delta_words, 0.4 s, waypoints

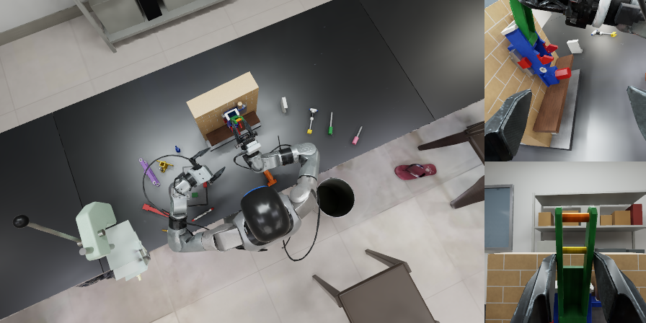R -22 911 342, -40 -53 75, 88 0 47, 30. L -104 992 230, 71 21 67, 56 41 -72, 81. Camera 1189, -1 98 22, 100 1 0

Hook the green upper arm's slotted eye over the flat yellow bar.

R right 17 down 54 near 33 tipnear 15 tipright 8 close 4 L right 0 tipaway 0 open 1
